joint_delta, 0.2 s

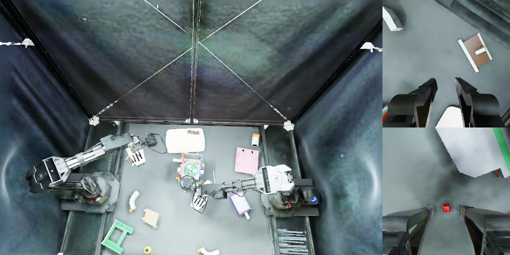R joints 2 22 16 1 52 37, -21 -69 15, 0 0 -100, 82 -57 0, 37. L joints 35 -17 31 0 75 4, 146 268 170, 0 0 -100, 87 50 0, 23. Camera -212 12 1254, 44 -1 -90, 2 -100 2

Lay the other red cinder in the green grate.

R500503497500503500463 L500500500500500500499
